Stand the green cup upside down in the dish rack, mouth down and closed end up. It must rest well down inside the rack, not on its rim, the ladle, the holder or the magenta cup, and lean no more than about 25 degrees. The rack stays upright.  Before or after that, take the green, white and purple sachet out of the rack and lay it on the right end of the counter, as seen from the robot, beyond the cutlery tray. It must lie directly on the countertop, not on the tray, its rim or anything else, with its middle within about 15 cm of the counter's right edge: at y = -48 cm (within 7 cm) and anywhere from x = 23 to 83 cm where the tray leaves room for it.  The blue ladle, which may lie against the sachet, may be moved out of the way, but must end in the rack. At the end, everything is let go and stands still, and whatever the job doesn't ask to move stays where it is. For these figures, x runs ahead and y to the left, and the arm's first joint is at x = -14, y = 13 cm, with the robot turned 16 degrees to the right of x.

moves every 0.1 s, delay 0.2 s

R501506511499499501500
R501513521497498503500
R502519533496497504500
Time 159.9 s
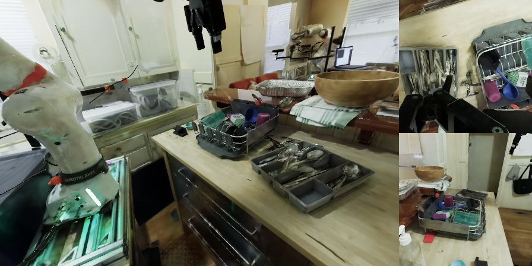C526 R507501368513597522460485590084e378441343

R504524541495497505500
R506525543494498505500
R507525543494498505500
R508525543494498505500
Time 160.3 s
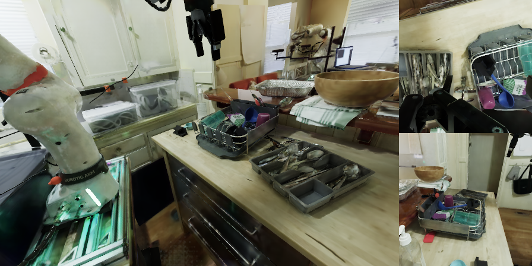C526 R506507378508598519456486589084e382440345

R508523542494498505500
R509514530496499503500
R510513530496499503500
R510513532495499503500
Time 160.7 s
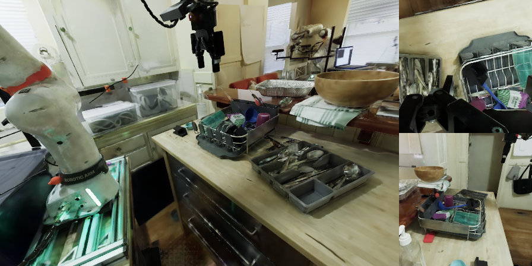C526 R506515389502599514454489588084e388438348

R510516538495498504500
R510512532495499503500
R511514534495499504500
R511515535495498504500
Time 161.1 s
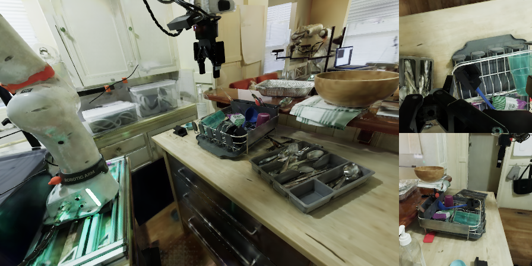C526 R507521400497600509451490587084e396438353

R511517539494498504500
R510513531495499503500
R510514533495499504500
R510515534494498504500
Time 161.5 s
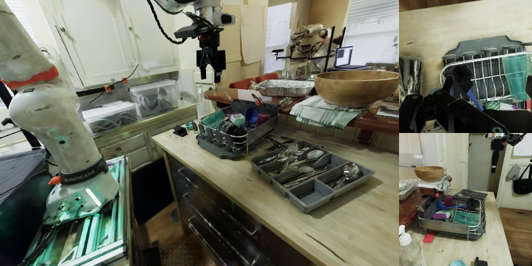C526 R508527408494600506449492586084e402438357

R510517538493498505500
R508512530494499504500
R508514531493498505500
R507514531493498506500
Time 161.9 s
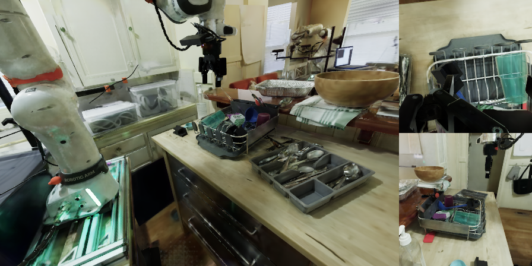C526 R509533420490599502447493584084e411439364

R507516536492498506500
R507511528493499505500
R508513530492498505500
R508514531492498505500
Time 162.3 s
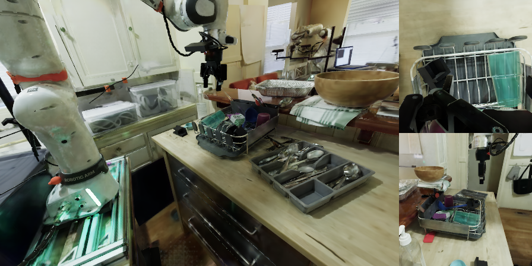C526 R509539430485599498445494583084e419442371

R508516536491498506500
R507512529493498505500
R508514531492498505500
R509515532492498505500
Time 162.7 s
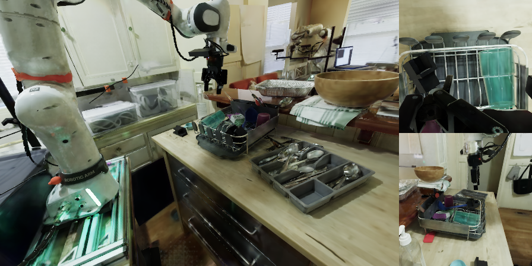C526 R510544438482598493443495582084e426446377

R510517537492498505500
R509512529493498504500
R511516529492498504500
R512519529492498505500
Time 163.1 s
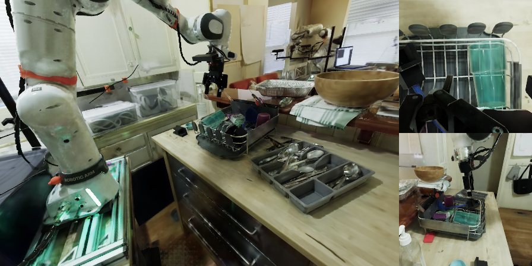C526 R511551449477596487440496580084e435453386

R513521531492498505500
R513518526493498504500
R514518522493499503500
R514516517494499503500
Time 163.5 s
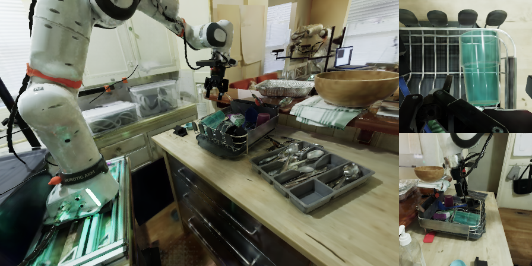C526 R512558457473595482437497578084e442462393

R513513513494499502500
R512511511495499502500
R510508509495499502500
R509505508495499501500
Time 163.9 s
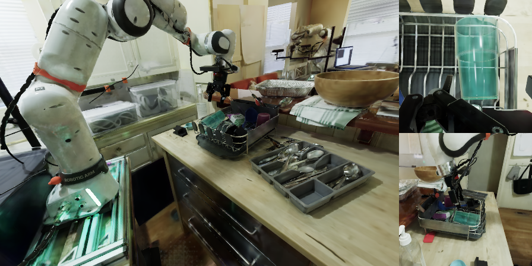C526 R515564461471593478436498577084e447471399

R508503507496499501500
R507503506496500501500
R507503505496500501500
R507503505496500501500
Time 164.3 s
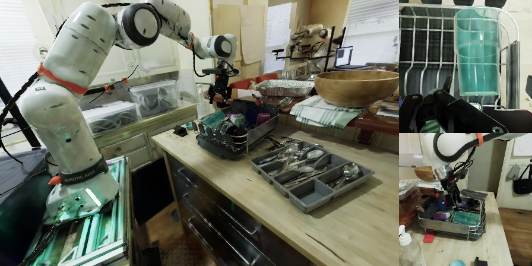C526 R516567463470592476435498576084e450477402

R506501504497500501500
R505499502497500500500
R503497501
R502495500
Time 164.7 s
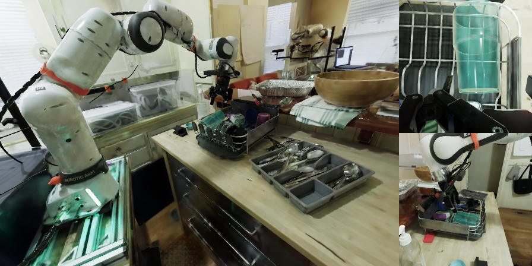C526 R517569465469592476435498576084e451480404

R501494499
R501494499
R501496500
R501498501
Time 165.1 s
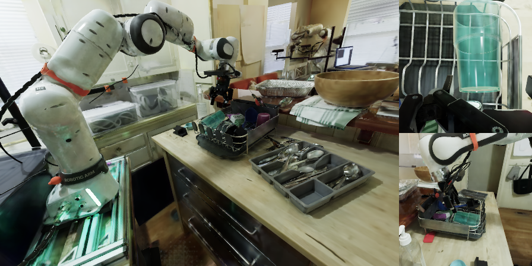C526 R517568464469591474435499576084e452482404

hold
hold
hold
hold
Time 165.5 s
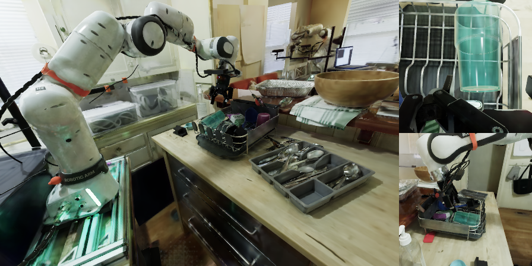C526 R518568465469591473435500576084e452483405

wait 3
R498509497
R496519495
R495531493500499500500
R494538492
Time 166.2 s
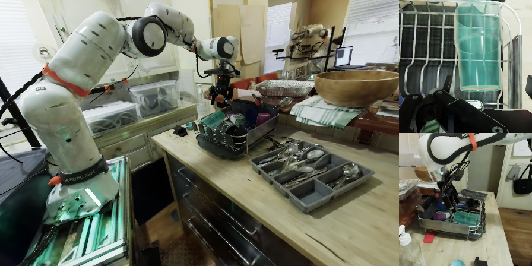C526 R518569464468591473435500576084e452483405

R496535493
R496531493
R497525494
R498521494502498499500
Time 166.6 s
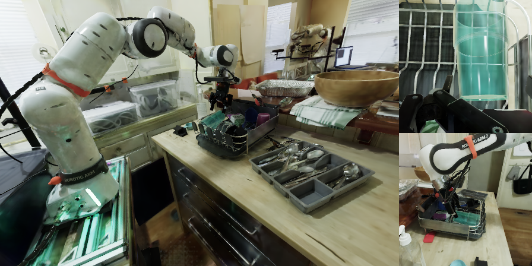C526 R516578463468590472435501576084e452484405

R498518494
R499514495502498499500
R500513496502498499500
R500512496502498499500
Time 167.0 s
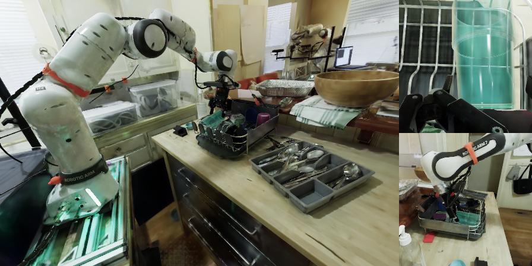C526 R515583462468590471435501576084e452484405

R500513496502498499500
R500514496502498499500
R500513496503498498500
R500512496503498498500
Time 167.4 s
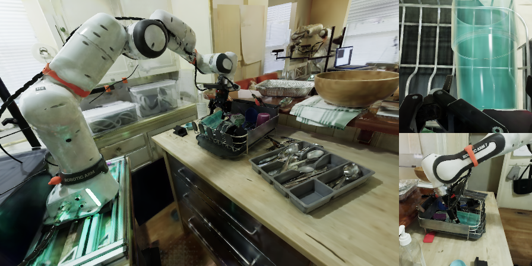C526 R515585462468590471435501576084e452484405

R500509496502498499500
R500506495
R501504496502498499500
R501504496502498499500
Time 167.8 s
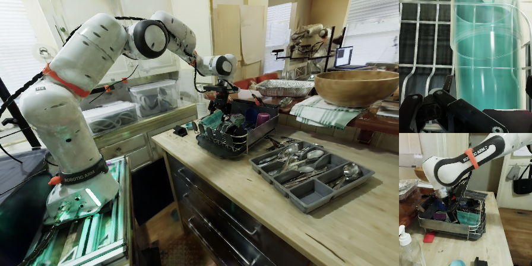C526 R514587462468590471435501576084e453484405

R501504496502498499460
R501504497502498499460
R500502496502498499460
R498500497502499500460
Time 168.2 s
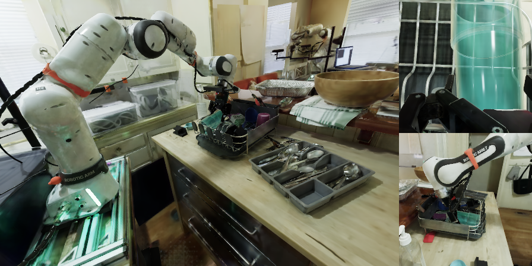C526 R515588461469591471434501575070e452484405

R498500497501500500460
R498500497501500500460
R498500497
R498500497
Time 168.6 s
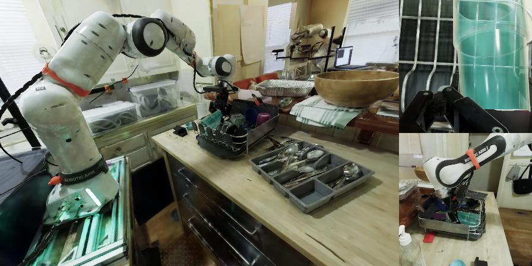C526 R515588461470591473433501575070e452483405

R498500498
R497500499
R497500499
R497500499
